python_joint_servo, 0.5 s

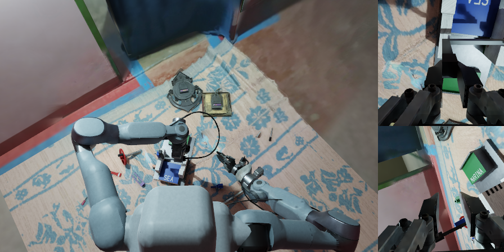R joints -71 17 -21 109 148 -1 -21, 359 -176 271, 68 61 -41, -46 -8 -88, 26. L joints -26 -66 85 -101 11 -18 64, 357 17 284, -8 -4 -100, 11 99 -5, 15. Camera 48 -24 1555, 35 0 -94, 0 -100 0
right.servo_j([-1.243, 0.300, -0.368, 1.909, 2.580, -0.011, -0.365])
right.gripper.move(0.026)
left.servo_j([-0.450, -1.148, 1.477, -1.765, 0.196, -0.306, 1.110])
left.gripper.move(0.015)

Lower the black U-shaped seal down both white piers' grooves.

left.servo_j([-0.434, -1.165, 1.522, -1.814, 0.332, -0.295, 1.082])
left.gripper.move(0.000)
